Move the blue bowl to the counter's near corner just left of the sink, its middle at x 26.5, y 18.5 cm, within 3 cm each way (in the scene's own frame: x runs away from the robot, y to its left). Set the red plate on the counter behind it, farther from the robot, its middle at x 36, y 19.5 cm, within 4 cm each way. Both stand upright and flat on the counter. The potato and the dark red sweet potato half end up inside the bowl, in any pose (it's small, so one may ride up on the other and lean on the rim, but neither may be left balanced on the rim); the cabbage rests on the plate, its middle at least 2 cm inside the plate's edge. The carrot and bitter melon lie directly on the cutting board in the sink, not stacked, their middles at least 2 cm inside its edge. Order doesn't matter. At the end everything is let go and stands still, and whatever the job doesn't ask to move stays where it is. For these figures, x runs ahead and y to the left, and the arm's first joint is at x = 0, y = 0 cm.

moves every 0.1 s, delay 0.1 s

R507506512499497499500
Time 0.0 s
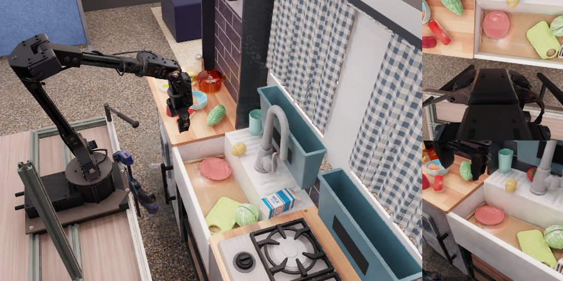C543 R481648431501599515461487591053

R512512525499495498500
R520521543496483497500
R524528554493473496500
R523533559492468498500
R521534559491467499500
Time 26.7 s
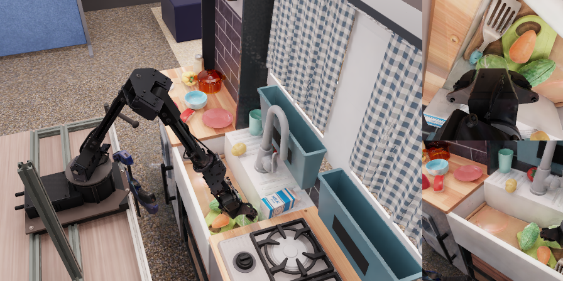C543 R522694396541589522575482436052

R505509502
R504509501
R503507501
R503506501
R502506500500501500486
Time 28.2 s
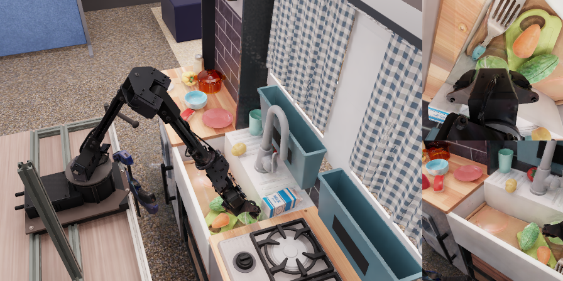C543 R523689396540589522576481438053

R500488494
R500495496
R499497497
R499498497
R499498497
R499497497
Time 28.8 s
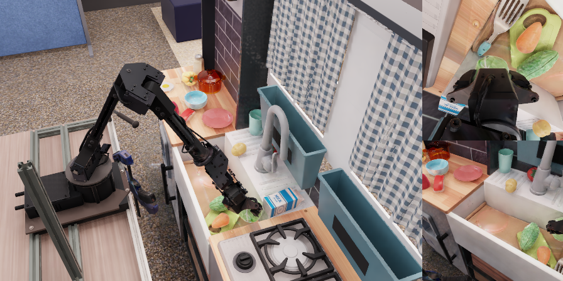C543 R524687394541588522575481437053

R499498498
R499500499
hold
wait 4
R496491506500499500490
R492482511
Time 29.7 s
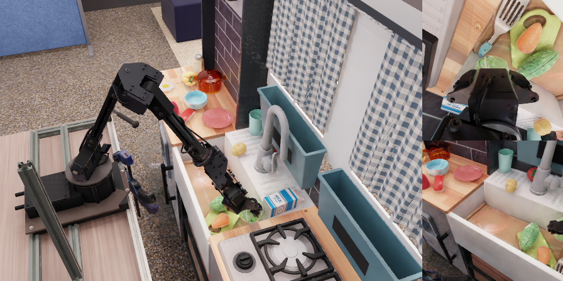C543 R523686394541588522575482436053

R489470521493494497490
R487463528486489494490
R486464545478481492490
R486466554473476491490
R487470562471472494490
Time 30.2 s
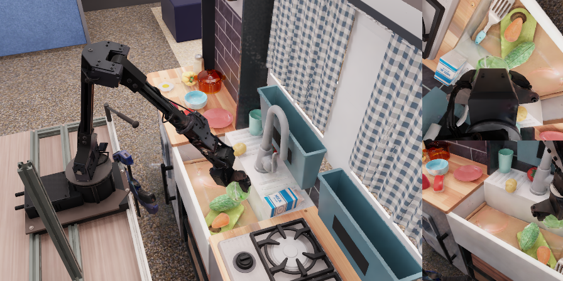C543 R515671406543590502582462458053

R488473566470471496490
R488481568469471500490
R489486571469472503490
R490491572469473506490
R489497572469473508490
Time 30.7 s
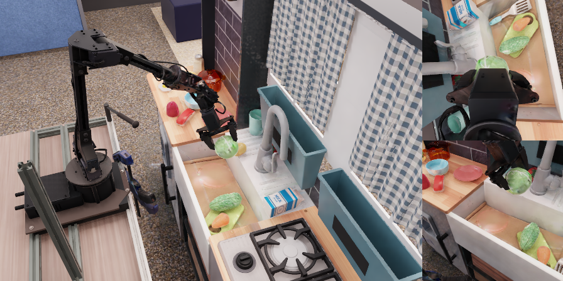C543 R508661433542585468591462518053

R491501572472476510490
R490505571473479512490
R492510566479484511490
R493515564485487509490
R495518553492492505490
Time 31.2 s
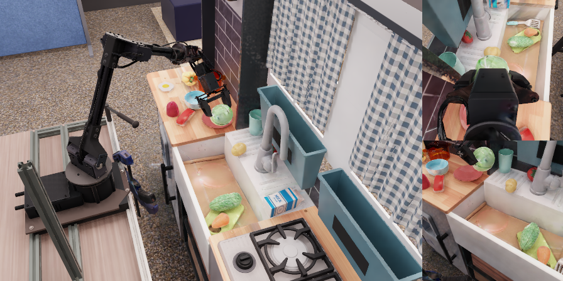C543 R507661463541573445583496556053

R495521545498496502490
R497522530501498501490
R498523519502497500490
R497520509
R496517505500498501490
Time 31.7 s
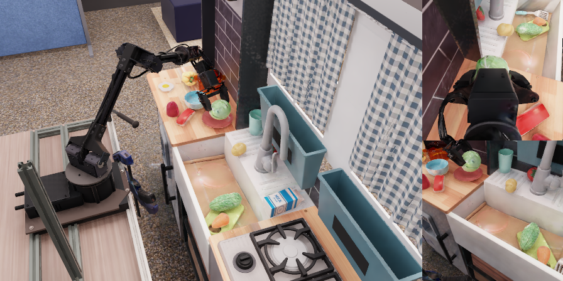C543 R507671474541572444581499558053

R496516505
R497517505
R497510506501499500514
R497505507
R495505509
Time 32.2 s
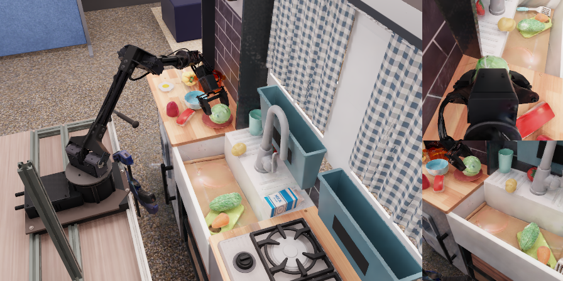C543 R506673475541572444581498558053

R494506509
R493506509
R493506510
R492505511
R491505511
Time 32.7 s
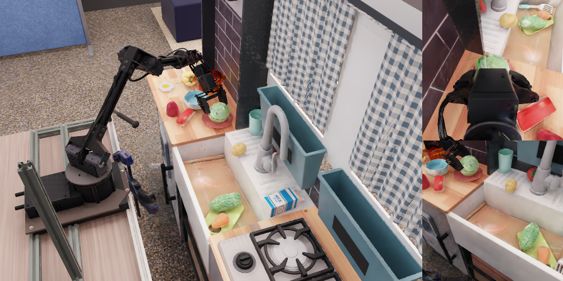C543 R505674478542572445581498559054

R492505511
R491505511
R489499513
R488493515
R489483516
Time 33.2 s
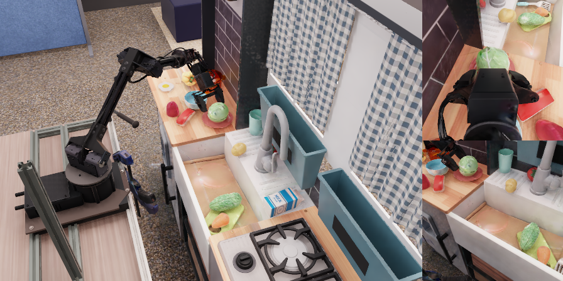C543 R503673481541572444582498558054

R489476516502499500500
R492485512
R495496508
R496500505
R497500505
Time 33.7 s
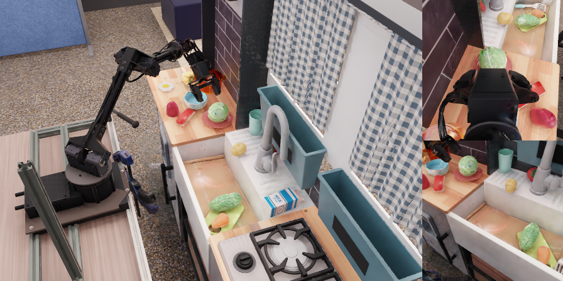C543 R501668484541572444582497557054

R497500505
R497500504
R497500503
R498500502
hold
hold
